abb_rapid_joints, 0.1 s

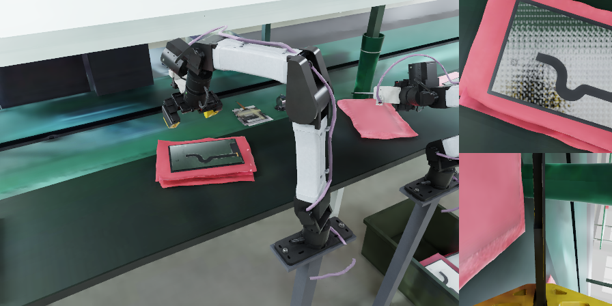R joints -7 46 21 -1 18 -82, 283 -319 154, 81 -42 -42, 37 -18 91, 3. L joints 28 99 97 -64 11 23, 372 394 207, 44 1 -90, 5 -100 1, 94. Camera -418 687 693, 72 -38 -59, -46 -89 0
T_ROB_R: MoveAbsJ [-7.3,46.1,21.0,-0.9,18.1,-81.9], vmax, fine, tool0;
T_ROB_R: g_MoveTo 3.3;
T_ROB_L: MoveAbsJ [28.5,99.2,96.8,-63.7,11.3,22.6], vmax, fine, tool0;
T_ROB_L: g_MoveTo 93.8;

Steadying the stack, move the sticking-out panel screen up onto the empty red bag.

T_ROB_R: MoveAbsJ [-7.5,50.0,14.0,10.5,17.4,-82.2], vmax, fine, tool0;
T_ROB_R: g_MoveTo 0.0;
T_ROB_L: g_MoveTo 94.1;
